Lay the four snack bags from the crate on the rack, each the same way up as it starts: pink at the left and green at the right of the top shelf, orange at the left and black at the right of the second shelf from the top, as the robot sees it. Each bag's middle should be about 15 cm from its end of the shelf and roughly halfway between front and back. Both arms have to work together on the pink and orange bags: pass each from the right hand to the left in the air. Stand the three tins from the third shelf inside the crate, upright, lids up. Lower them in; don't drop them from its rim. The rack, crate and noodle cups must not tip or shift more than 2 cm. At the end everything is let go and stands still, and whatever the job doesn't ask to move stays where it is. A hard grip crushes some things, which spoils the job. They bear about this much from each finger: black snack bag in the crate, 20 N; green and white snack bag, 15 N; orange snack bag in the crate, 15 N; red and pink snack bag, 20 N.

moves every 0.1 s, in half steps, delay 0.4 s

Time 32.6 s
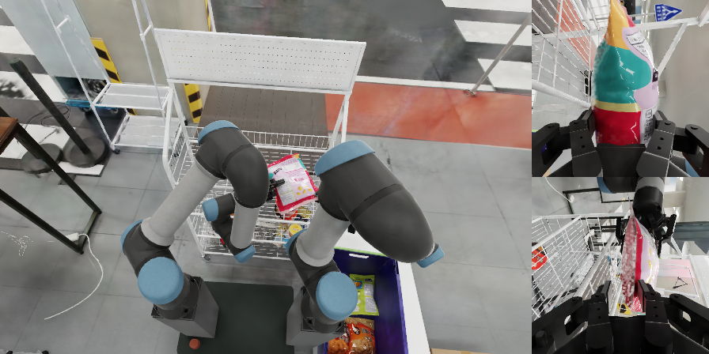C555 R552729386414524545478403509031 L521729397591506542508400497055

hold
hold
hold
hold
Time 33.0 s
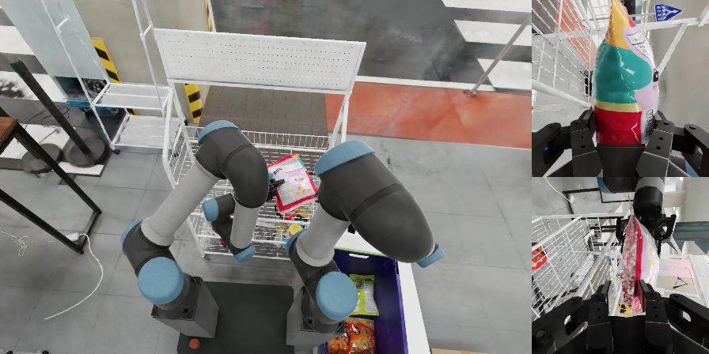C555 R552729386414524545478403509031 L521729398591506542508400497053

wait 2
L500500500500500500506
L500500500500500500506
L500500500500500500496
hold
L500500500500500500494
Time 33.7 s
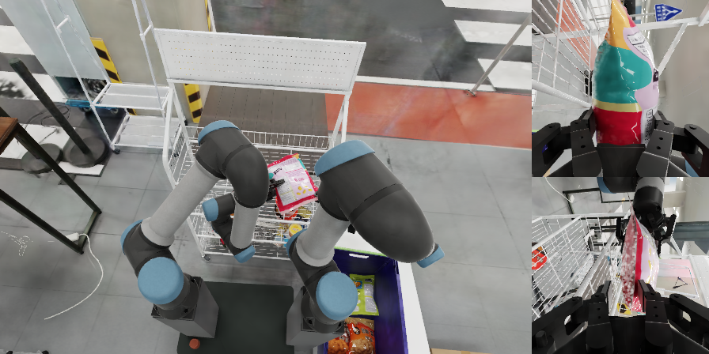C555 R552729386414524545478403509031 L521729398591506542508400497054

L500500500500500500493
hold
hold
hold
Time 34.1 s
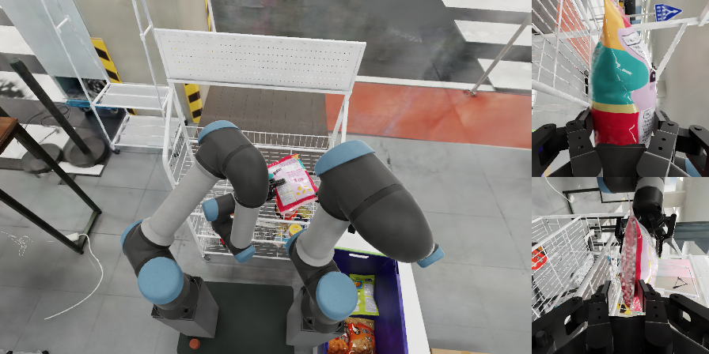C555 R552729386414524545478403509031 L521729398591506542508400497057

hold
hold
hold
L500500500500500500505
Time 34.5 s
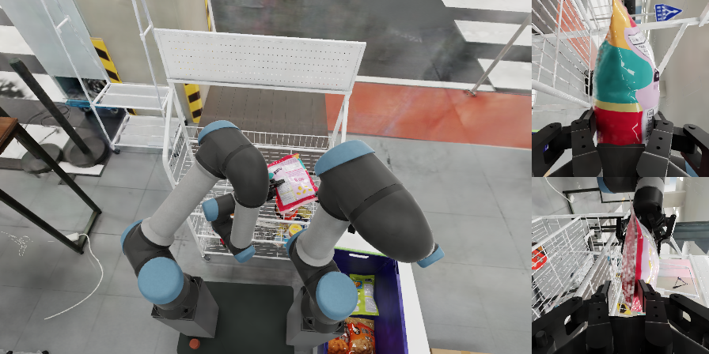C555 R552729386414524545478403509031 L521729398591506542508400497053

L500500500500500500505
L500500500500500500496
hold
L500500500500500500495
L500500500500500500494
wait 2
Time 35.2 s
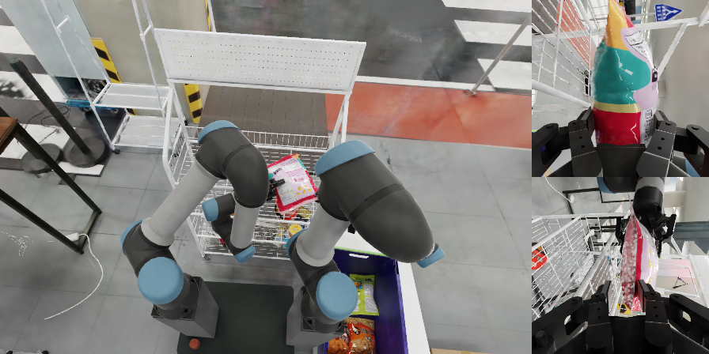C555 R552729386414524545478403509031 L521729398591506542508400497057

hold
hold
hold
hold
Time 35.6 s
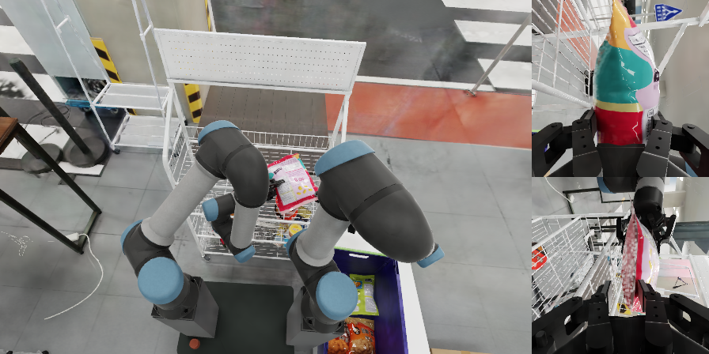C555 R552729386414524545478403509031 L521729398591506542508400497052

L500500500500500500505
L500500500500500500505
L500500500500500500496
hold
L500500500500500500495
L500500500500500500494
hold
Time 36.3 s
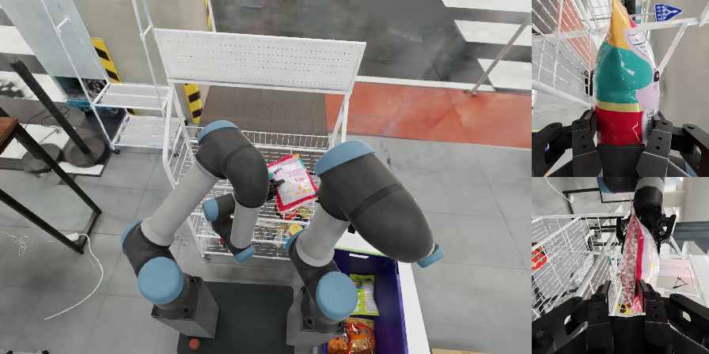C555 R552729386414524545478403509031 L521729398591506542508400497052

hold
hold
hold
hold
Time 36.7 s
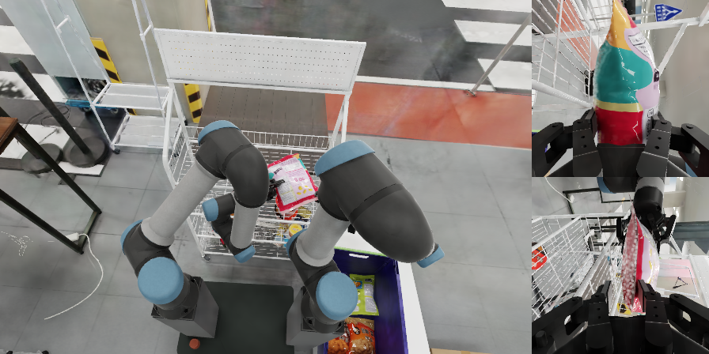C555 R552729386414524545478403509031 L521729398591506542508400497050

hold
R500500500500500500512
R500500500500500500512
R500500500500498500512
R500500500500498500512
R500500500500500500506
hold
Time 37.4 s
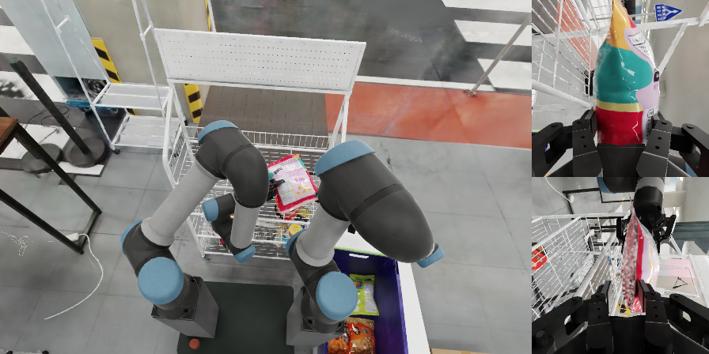C555 R552729386414524545478403509031 L521729398591506542508400497051

hold
hold
hold
hold
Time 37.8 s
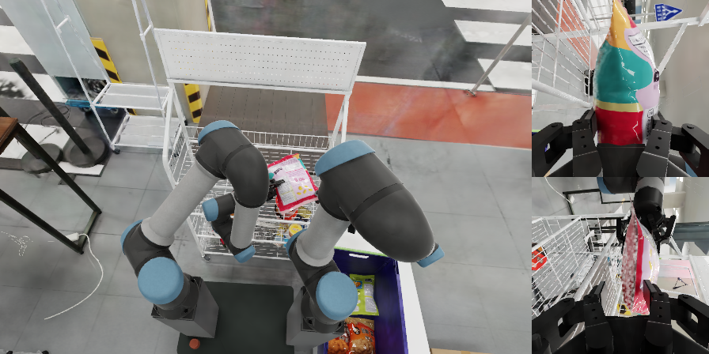C555 R552729385414524545478403509043 L521729397591506541508400497051

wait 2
R500500500500500500512
R500500500500500500512
R513496492500500500512
R529492484500500500512
R563484469500500500506
R591476455500500502500
R615478458494512513500 L487500508498496502500
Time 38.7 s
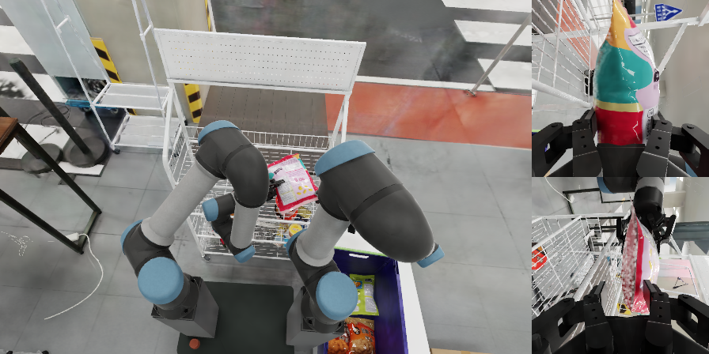C555 R552729386414524545478403509045 L521729397591506541508400497051

R627482464490522525500 L471500516495490503500
R627496486481540546514 L432502537489478508500
R624510506474554565514 L393504555484466512500
R614524525468564580514 L356506572478454515500
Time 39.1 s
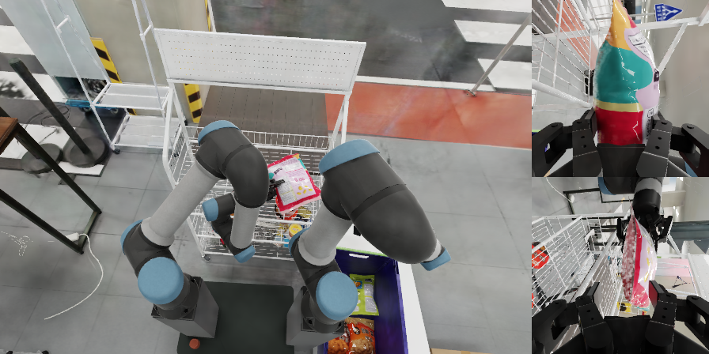C555 R556728383414524545478403509055 L521729397591506541508400497051

R604536537464570592514 L328506584475444517500
R595548544462570597515 L309506588475438519500
R586556547461570603508 L299506590475434517500
R578564546460568605508 L291506587477432517500
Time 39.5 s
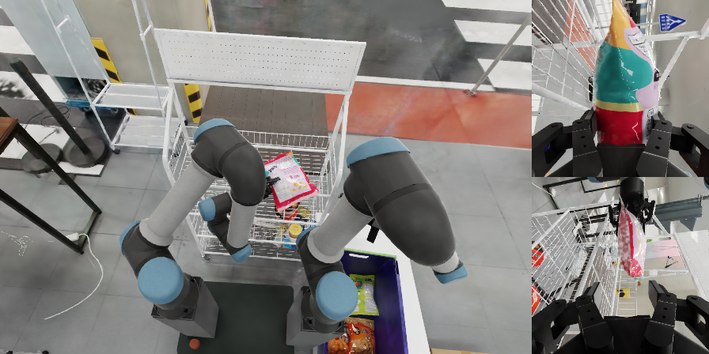C555 R573727380418513556496402518058 L514729401587510548510401501051

R573570543460564609508 L288506582478430515500
R567578538458562611513 L286508580480428515500
R562584533457558613509 L285510576482428514500
R557594526457556613509 L292514571484430514500
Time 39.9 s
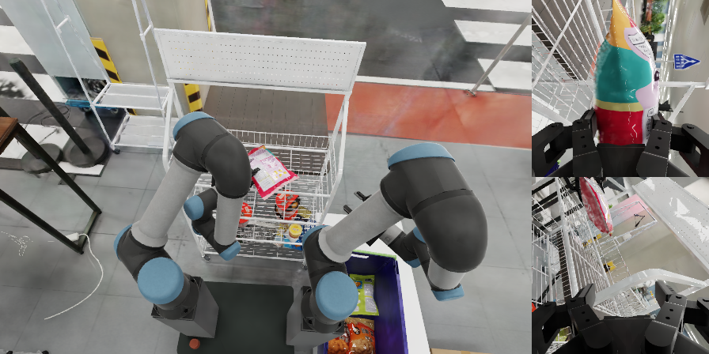C555 R584732385437495577540412527070 L493730412572521566515402514051

R553600522457554613509 L300518568484432512500
R548610515455552615500 L335526567484442510500
R543618508455550615500 L367534570485452506500
R538630500453548616500 L415538573490466503500
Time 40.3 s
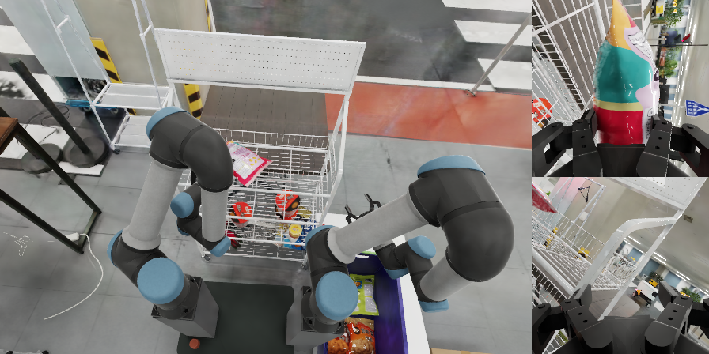C555 R593740390464487592580445523078 L468731422549531582515405527051

R533640493451546616500 L450540578494478501500
R529652484449546616500 L477542572496488499500
R524660477447546614500 L493544566498494500500
R519674466445546613500 L499542550
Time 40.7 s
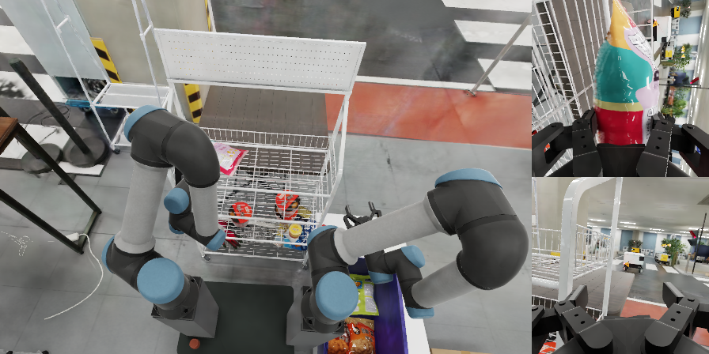C555 R599753393491494599599491509085 L448734430526538589511408536051

R514682458443546611500 L502540539
R510696445440546608500 L502530525
R506704434436544606500 L500520516
R501712421431544599500 L499512508
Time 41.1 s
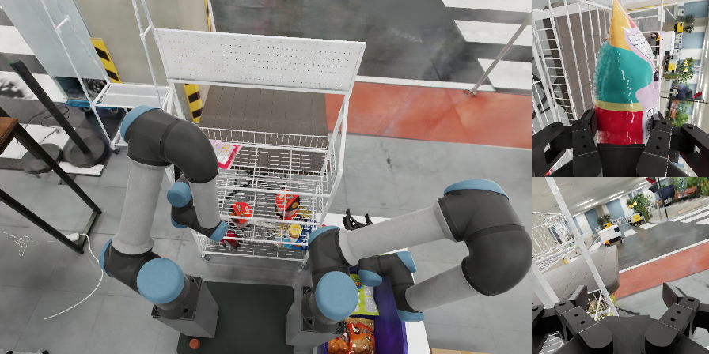C555 R604770391508515598592537486085 L444739439520540590509408539051

R497714413428542595500 L499506504
R494714402425542586500 L498504502
R491714396424540580500
R490710387421538569500
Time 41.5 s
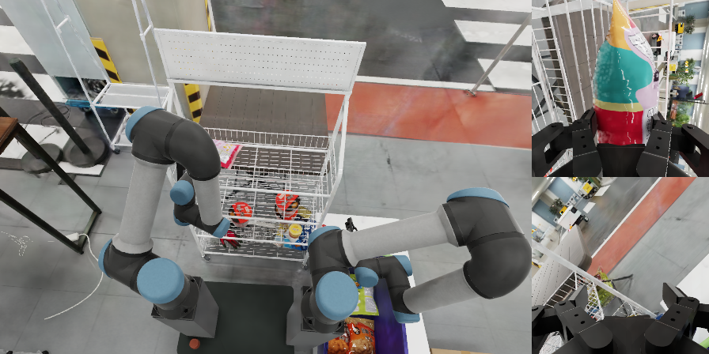C555 R606793385513544589562566458085 L444742443519540590509408539051

R491708383418536561500
R490702375416534552500
R490700371414532546500
R491694365414530538500
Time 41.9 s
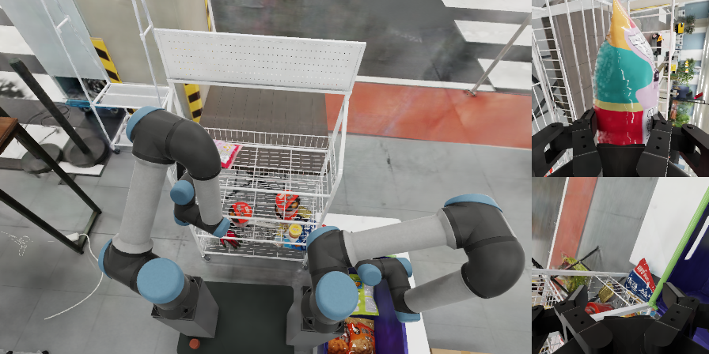C555 R606818374506572569527565429085 L444743443519540590509408539051

R492692361411526530500
R492688359410524521500
R493686355409520515500
R495684354406518507500
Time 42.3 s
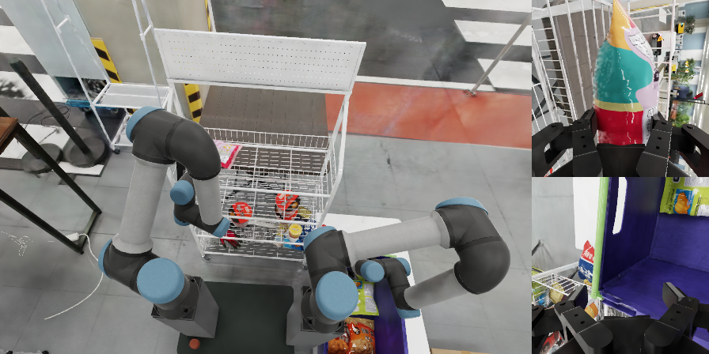C555 R605843360494591540502540408085 L444743443519540590509408539051

R495682354407514501500
R499682354406512494500
R503680357406508490500
R508662378419506490500
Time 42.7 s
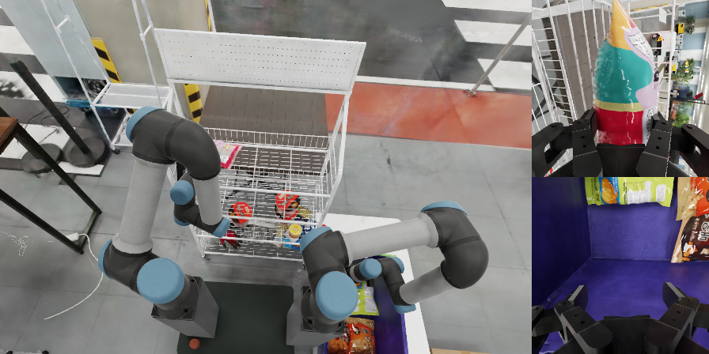C555 R605866343487599505489504401085 L444743443519540590509408539051

R513646397428504492500
R513610427446504494500
R511582449462502499500
R506552471476502499500
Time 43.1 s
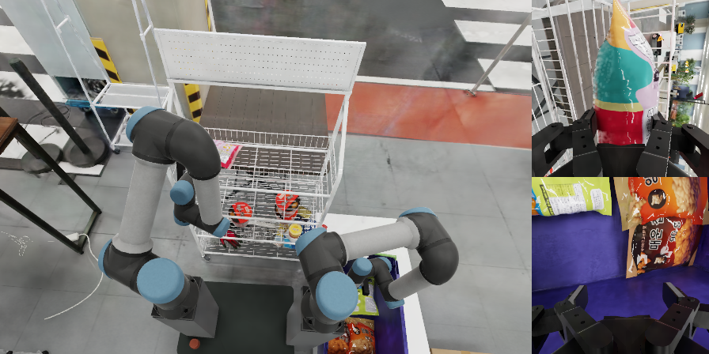C555 R605888325487594468483466408085 L444743443519540590509408539051

R501530482488500500500
R497516492494500501500
R497508495
R496506497
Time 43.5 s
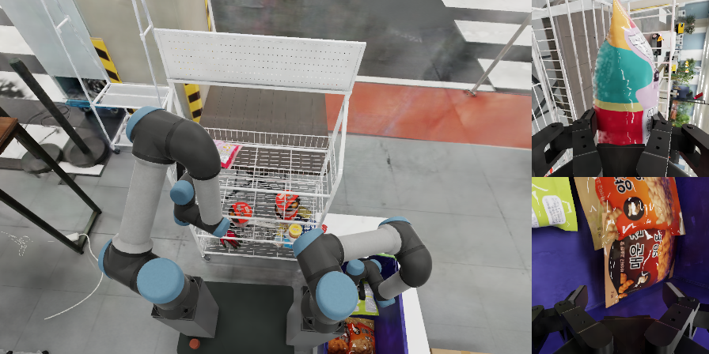C555 R607902315488583446480445419085 L444743443519540590509408539051

R496504499
R496504499
R496502499
hold
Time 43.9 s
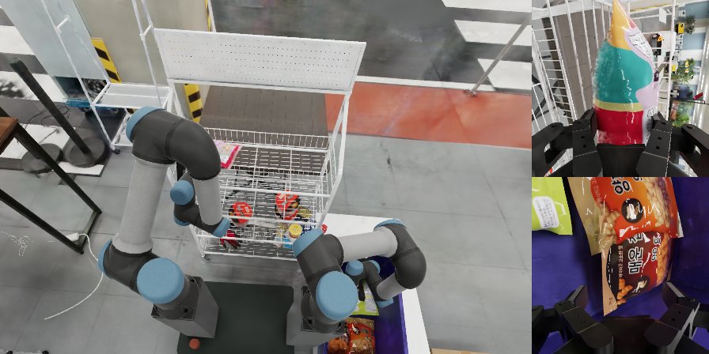C555 R608905314488581443480442421085 L444743443519540590509408539051

hold
hold
hold
R501514496496500499500 L500500500500500500512
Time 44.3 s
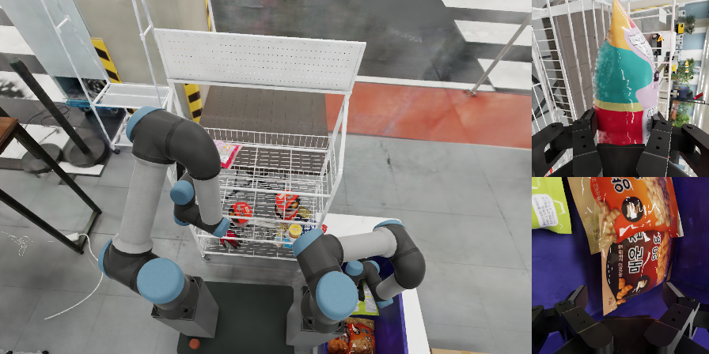C555 R607905313488581442480441422085 L444743443519540590509408539051

R499528492494500501500 L500500500500500500512
R496558483488500502500 L502500500500500500524
R496582475481500503500 L502500500500500500524
R494592469479498503500 L499500490500506500514
R495594467479498503500 L499500482500512500512
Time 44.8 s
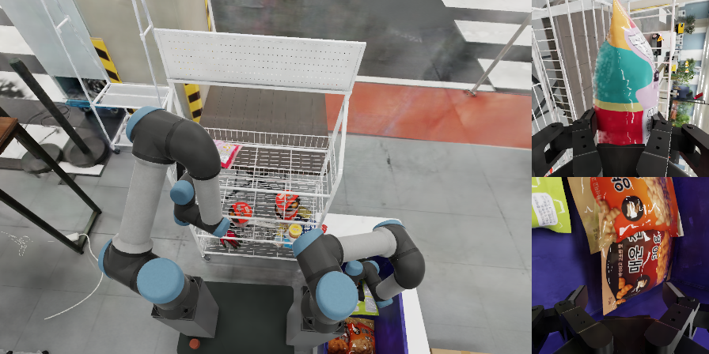C555 R607906313488581442480441422085 L444743443519540590509408539051

R494576471483498504500 L496498459500526500500
R496558475488500502500 L493498438500536500500
R494536471490500503500 L488496415500544500500
R495520465492500503500 L487496397500548500500
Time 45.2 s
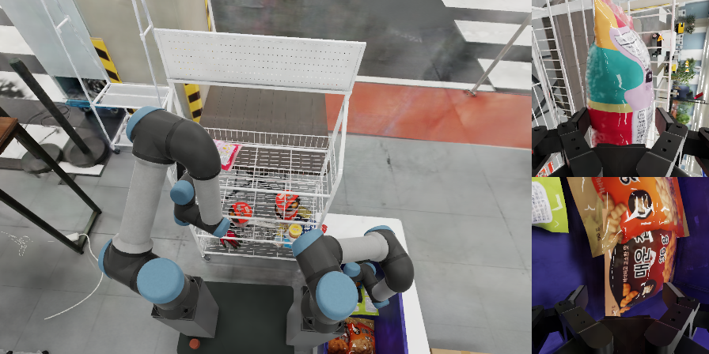C555 R607914311487577437481436426085 L444743443520540589509408539073

R495504453492500503500 L484496387500550500500
R494494445492500503500 L483496380500550500500
R494482447493500503500 L485496397500542500500
R495470453 L488496415500534500500
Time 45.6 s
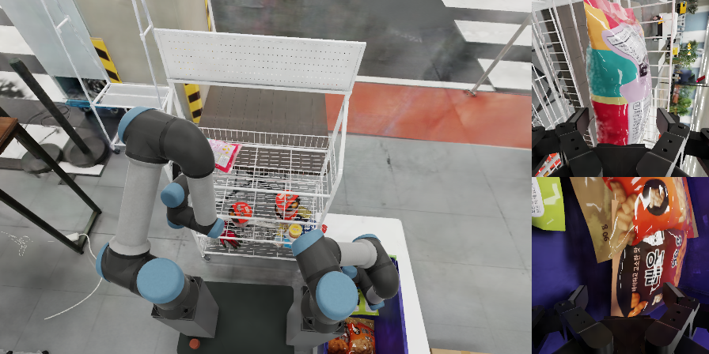C555 R606922307487573432482431430085 L444743436532540586514408538075

R498458461497498504500 L490498442500522500500
R503448468 L493498465500514500500
R504440472499496504500 L495500481500506500500
R506434475501496504500 L497500492
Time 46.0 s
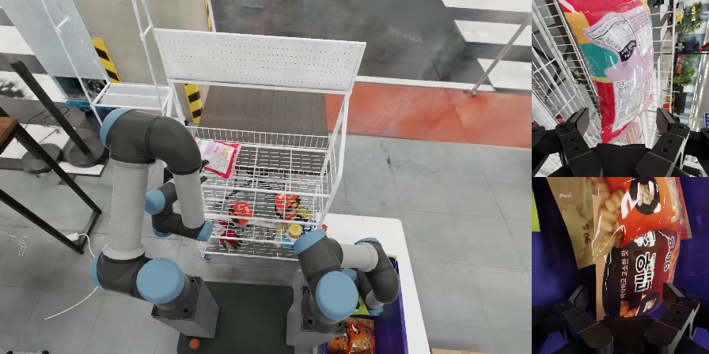C555 R605922302486570430483429432085 L442742425547540579520409535075

R506432475501496506500 L499500496
R506430475501496506500
R505436477501496506500
R505442479501496504500
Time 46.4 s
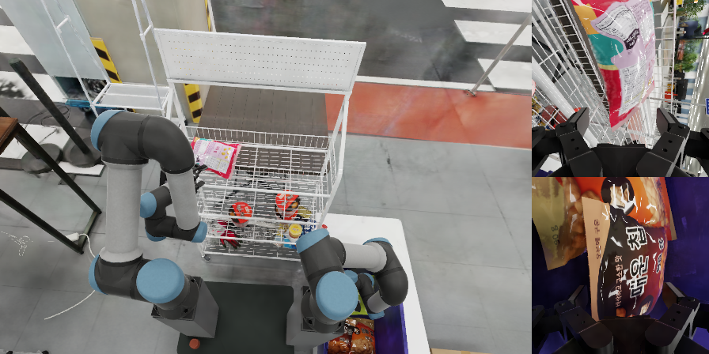C555 R604917298485569429485428432085 L441742418554540574524409533075

R505460491
R508476503
R508490511500498500489
R510498518500500500489
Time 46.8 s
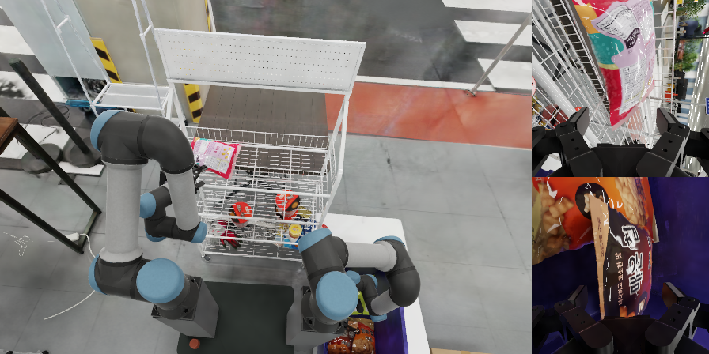C555 R604909294485569429489428432085 L441742418554540574524409533075

R510500516500500500477
R508502513500500500477
R505502507500500500482
R503500505500500500488
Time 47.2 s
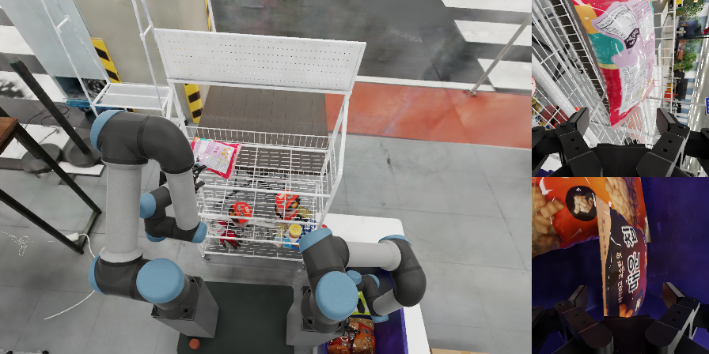C555 R604905294485569429490428431085 L441742417554540574524408533075

R502500502500500500494
hold
hold
hold
